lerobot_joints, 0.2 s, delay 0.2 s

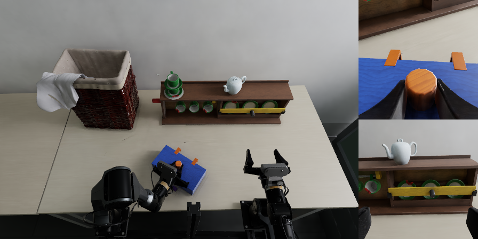R joints -1 2 -1 -5 9 6, 180 -305 231, 100 -4 -8, -4 -100 -4, 100. L joints -82 108 -21 -55 -60 7, 200 23 88, 80 -45 -40, -50 -87 0, 28. Camera -158 4 998, 55 0 -83, -3 -100 -3
{"right_j1.pos": -0.7, "right_j2.pos": 1.7, "right_j3.pos": -0.9, "right_j4.pos": -5.3, "right_j5.pos": 9.0, "right_j6.pos": 5.7, "right_grip.pos": 100, "left_j1.pos": -81.9, "left_j2.pos": 108.2, "left_j3.pos": -21.4, "left_j4.pos": -55.1, "left_j5.pos": -60.4, "left_j6.pos": 7.0, "left_grip.pos": 29}

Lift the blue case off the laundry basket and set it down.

{"right_j1.pos": 4.1, "right_j2.pos": 8.3, "right_j3.pos": -5.3, "right_j4.pos": -3.6, "right_j5.pos": 13.7, "right_j6.pos": 0.3, "right_grip.pos": 94, "left_j1.pos": -84.7, "left_j2.pos": 105.8, "left_j3.pos": -20.2, "left_j4.pos": -58.7, "left_j5.pos": -59.5, "left_j6.pos": 8.7, "left_grip.pos": 53}
